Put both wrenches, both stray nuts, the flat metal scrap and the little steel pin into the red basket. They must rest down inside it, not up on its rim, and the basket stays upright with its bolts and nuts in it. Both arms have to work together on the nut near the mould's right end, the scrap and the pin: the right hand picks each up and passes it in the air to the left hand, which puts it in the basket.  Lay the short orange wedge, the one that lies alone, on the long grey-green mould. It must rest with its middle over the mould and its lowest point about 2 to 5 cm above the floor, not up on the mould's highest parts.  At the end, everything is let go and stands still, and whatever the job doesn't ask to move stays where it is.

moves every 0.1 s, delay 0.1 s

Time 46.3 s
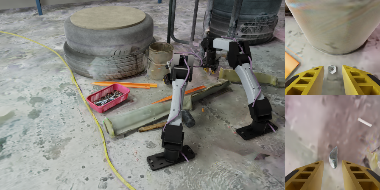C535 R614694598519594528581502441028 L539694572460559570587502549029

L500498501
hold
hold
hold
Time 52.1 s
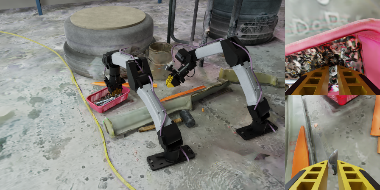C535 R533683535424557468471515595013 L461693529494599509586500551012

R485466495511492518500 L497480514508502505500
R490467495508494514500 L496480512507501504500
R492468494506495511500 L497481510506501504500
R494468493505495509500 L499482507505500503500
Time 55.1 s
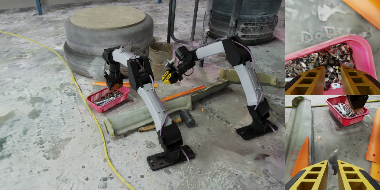C535 R530674534419548467464502593013 L460687533491598517587500550024

L507467499505500500500
L513450499509500499500
L531440499513499493500
L547435498516499487500
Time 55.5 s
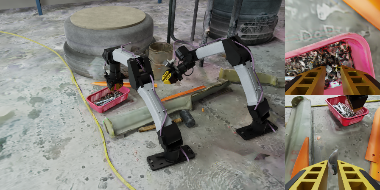C535 R530674534419548468464502593013 L463683532493598519586497551024

L561444499520499483500
L568458502524499481500
L570471503526499480500
L567474509529498480500
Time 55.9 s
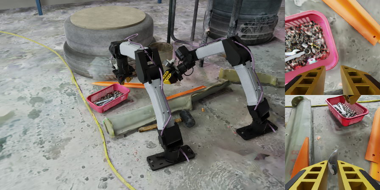C535 R530674534419548468464502593013 L483674528510594532582474551024

L564473515532498481500
L563470517534498481500
L562469517534498482500
L561467517534498481500
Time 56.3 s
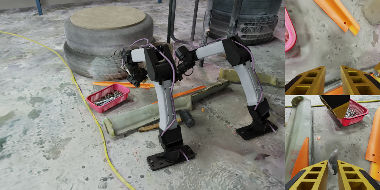C535 R530674534419548468464502593013 L504674527526582551573449545024

L551468517531498484500
L542469516528499486500
L526471516523499490500
L516473513519499494500
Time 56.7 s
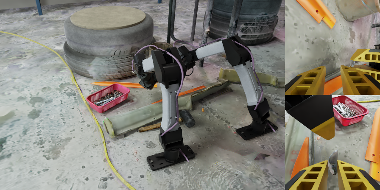C535 R530674534419548468464502593013 L519674528536566566562431536024

L508474510515500497500
L504475507512500499500
L503476505510501500500
L503479502509502500500
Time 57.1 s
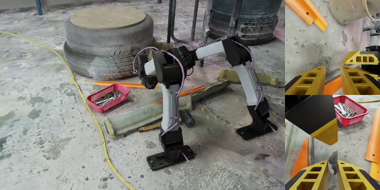C535 R530674534419548468464502593013 L520672531536561571559427533024

L504480501508502500500
L504481500507502500500
L503484500506502501500
L502490500504501501500
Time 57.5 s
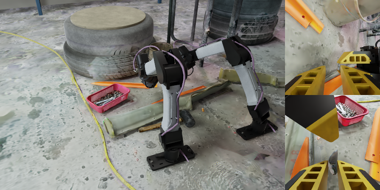C535 R530674534419548468464502593013 L521668531537557574560425528024

L501498500
L501503499
L500503499
L500502500
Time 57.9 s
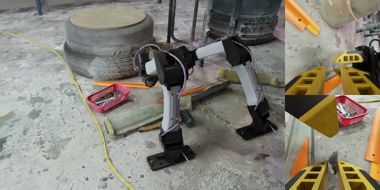C535 R530674534419548468464502593013 L521667531537556575560425527024

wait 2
L502503502500500500494
L504505504500500500494
L506507505
L506511505
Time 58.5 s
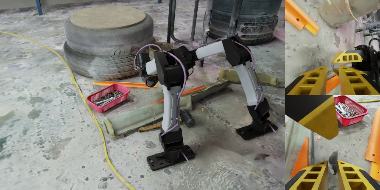C535 R530674534419548468464502593013 L523666531538555575561424525018

L505514504
L504516505497498500500
L502517505497497500500
L501517505497497500500
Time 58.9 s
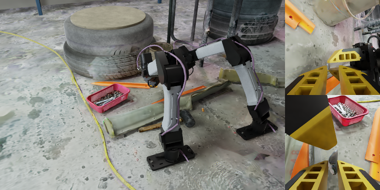C535 R530674534419548468464502593013 L526668532539554575561424523018

L500515504497497500500
L499515504497497500500
L498513503497497500500
L497513502497497500500
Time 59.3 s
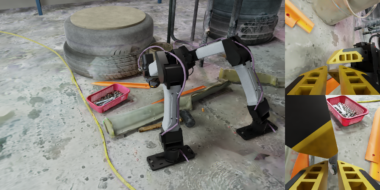C535 R530674534419548468464502593013 L527669533539554575561424523018

L496512502497497500500
L496512501497497500500
L496512501497497500500
L496512501497497500500
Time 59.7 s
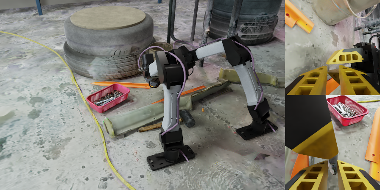C535 R530674534419549468464502593013 L527669533538554575561424523018

L497512501497498500500
L497509501497498500500
R499498498 L498506500
R499498498
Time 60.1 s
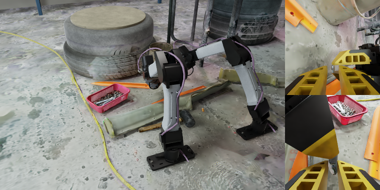C535 R530675534419549469465501594013 L526672533536556574560425527018

R499499498 L501498499
L501498499
L501498499
L501498499
